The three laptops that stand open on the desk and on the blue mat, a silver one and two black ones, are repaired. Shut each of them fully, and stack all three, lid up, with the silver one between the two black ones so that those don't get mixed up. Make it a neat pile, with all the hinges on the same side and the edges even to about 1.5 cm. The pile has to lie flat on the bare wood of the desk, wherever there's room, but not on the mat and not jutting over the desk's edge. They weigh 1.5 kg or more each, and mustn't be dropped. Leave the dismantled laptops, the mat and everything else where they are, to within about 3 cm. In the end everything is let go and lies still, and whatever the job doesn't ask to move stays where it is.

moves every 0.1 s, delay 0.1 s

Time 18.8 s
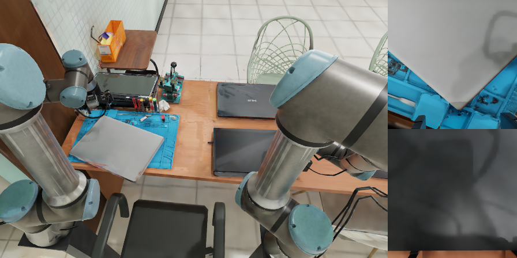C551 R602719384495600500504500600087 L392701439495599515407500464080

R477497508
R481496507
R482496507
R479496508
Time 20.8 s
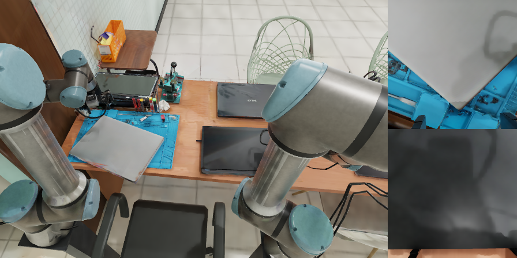C551 R590716388495600500504500600087 L392701439495599515407500464080

R495497502
R496498502
R497498502
R498498501
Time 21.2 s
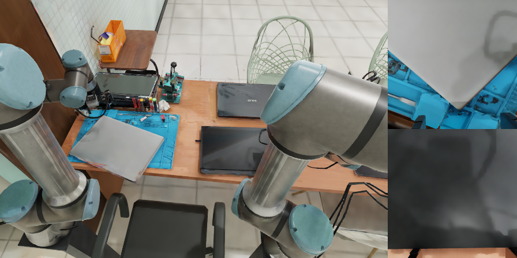C551 R589716388495600500504500600087 L392701439495599515407500464080

R498498501
R499497501
R500500500
hold
hold
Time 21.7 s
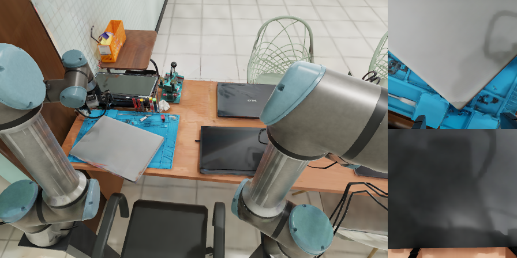C551 R589716388495600500504500600087 L392701439495599515407500464080

R502500500
R502500499
R502500499
hold
hold
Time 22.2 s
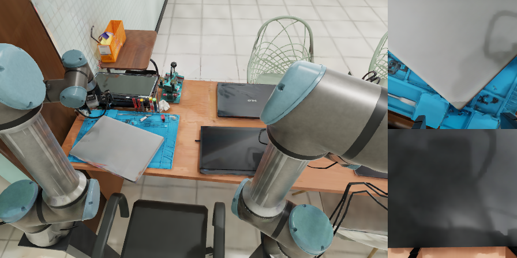C551 R589716388494600500504500600087 L392701439495599515407500464080

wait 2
R502504496500502500500
R504508493500504500500
R504508492500506500500
R504508492499507500500
R499504494499506500500
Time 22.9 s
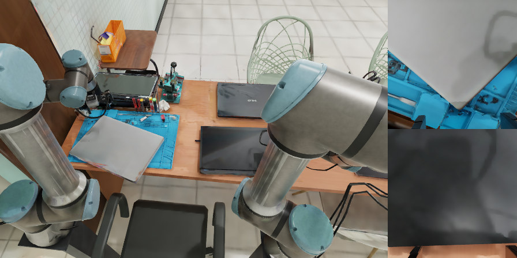C551 R590717387495600500506500600087 L392701439495599515407500464080

R495501497499504500500
R488498500
R482496503
R475496506
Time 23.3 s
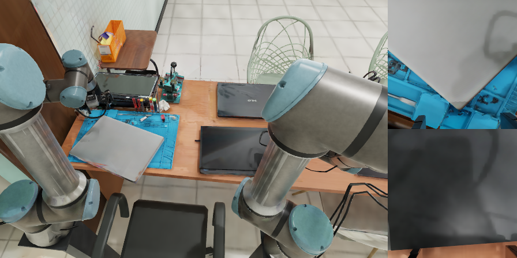C551 R589718386495600499510501599087 L392701439495599515407500464080

R471496508
R469497509
R468497509
R500500500
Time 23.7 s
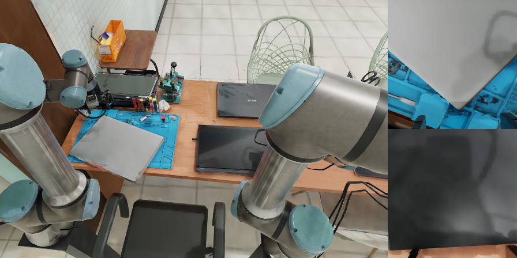C551 R585717387495600499510501599087 L392701439495599515407500464080

R500500500
R508500498
R508500498
R505500498
